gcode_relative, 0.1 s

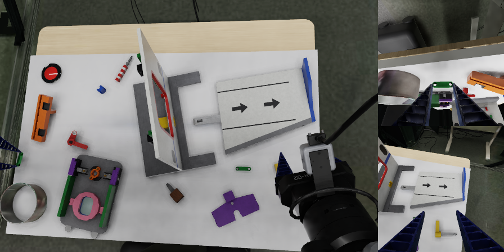R 244 -320 200, 72 19 -67, 26 -97 0, 57. L 242 364 42, -9 -49 -87, 98 -17 0, 37. Camera 155 -203 856, 21 13 -97, 3 -99 -13

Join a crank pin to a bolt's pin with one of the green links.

T1 G91 G1 X0.0 Y0.0 Z0.0 A0.0 B0.0 C0.0 S57.6
T2 G91 G1 X0.4 Y0.0 Z-0.7 A0.0 B0.0 C0.0 S31.0
